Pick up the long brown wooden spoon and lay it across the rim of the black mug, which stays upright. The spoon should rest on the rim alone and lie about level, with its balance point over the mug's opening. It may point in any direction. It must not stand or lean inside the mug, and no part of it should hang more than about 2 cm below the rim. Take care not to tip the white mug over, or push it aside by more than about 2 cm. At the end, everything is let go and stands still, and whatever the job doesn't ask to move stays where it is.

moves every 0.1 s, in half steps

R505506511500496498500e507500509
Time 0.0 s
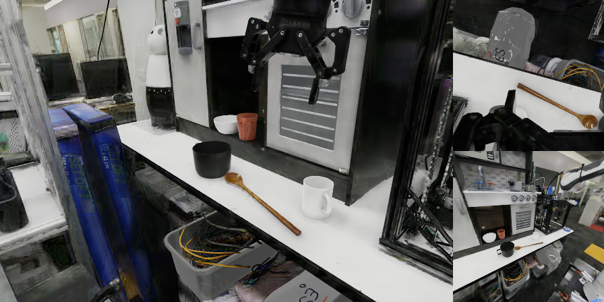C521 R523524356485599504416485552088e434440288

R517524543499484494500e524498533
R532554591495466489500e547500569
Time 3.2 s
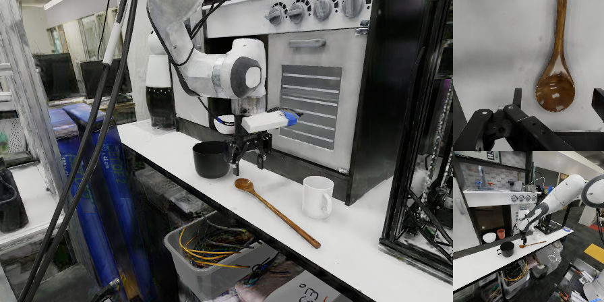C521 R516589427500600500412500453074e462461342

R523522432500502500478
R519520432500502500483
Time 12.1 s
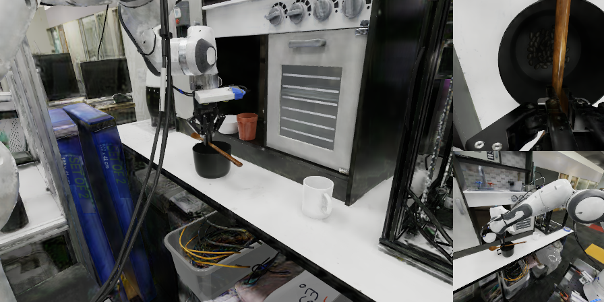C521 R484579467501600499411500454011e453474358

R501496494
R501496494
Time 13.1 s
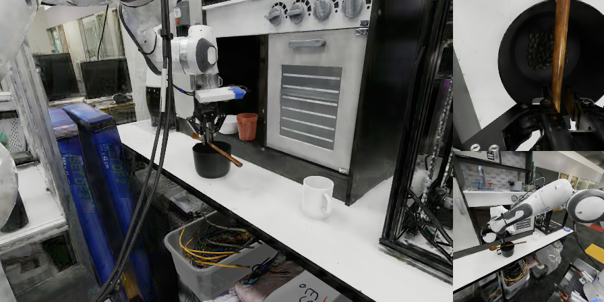C521 R484579466500600498411500454025e454474358

R500498498500500500510
hold
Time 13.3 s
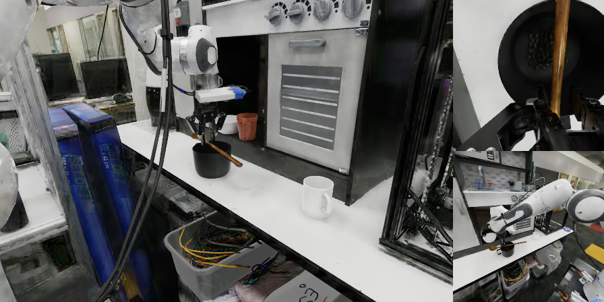C521 R484579466500600498411500454031e454474358

hold
hold
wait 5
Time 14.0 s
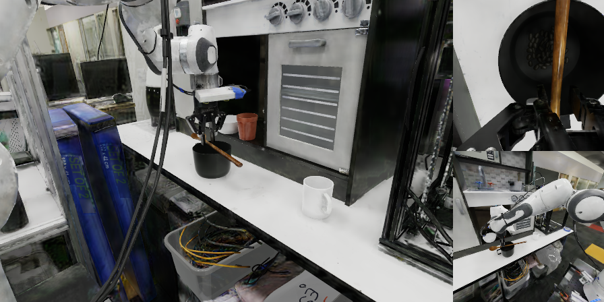C521 R484578466501600498411500454031e454474358

R499482496500500500518
R497464496500500500518
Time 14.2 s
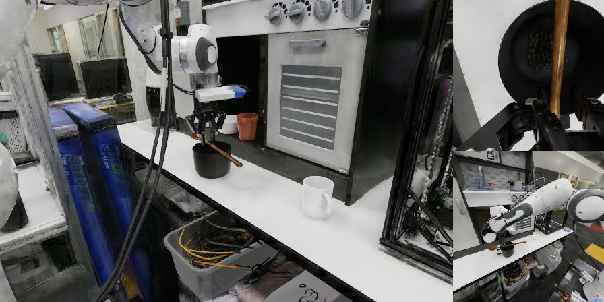C521 R484577466501600498411500454037e453473357

R489438491500500500540
R481418487500500500540
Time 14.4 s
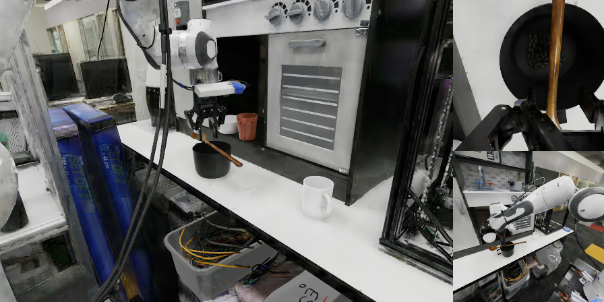C521 R484573466501600498411500454056e453471356

R476402483502500500538
R470396480502500500528
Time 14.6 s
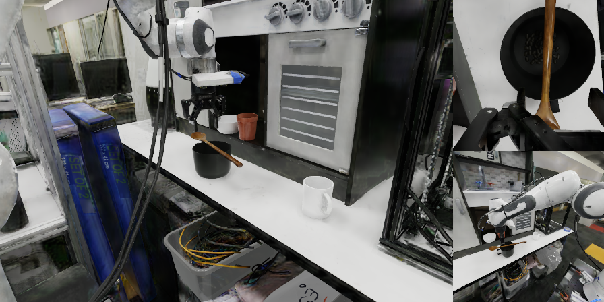C521 R483565465501600498412500453074e452468354

R474428482500500500519
R481464487500502502510
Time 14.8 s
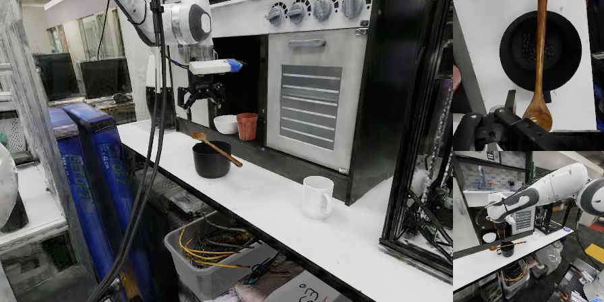C521 R481558464501600499412500453088e451465351

R487494492
R490512497
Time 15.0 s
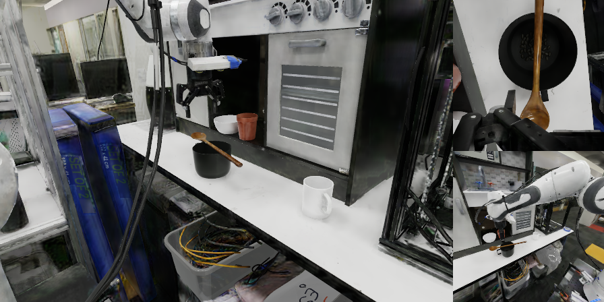C521 R481557463501600498412500453089e450464351

R492514499
R492510501
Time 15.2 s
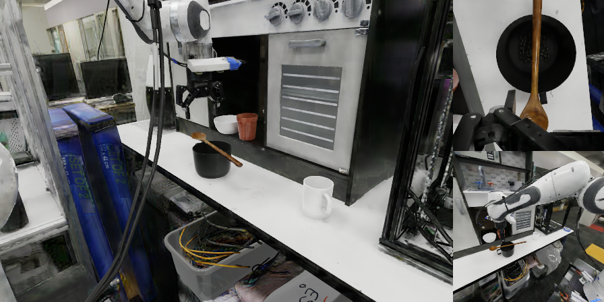C521 R481558462501600498412500453089e450464351

R493506505
R493502507
